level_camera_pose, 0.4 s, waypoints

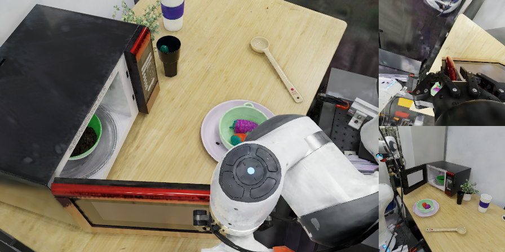R 79 723 220, 2 99 11, -100 2 2, 55. Camera 972, 0 84 54, 100 0 0
R520681305502599511400502502055

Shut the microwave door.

R519682306501599511400500505055
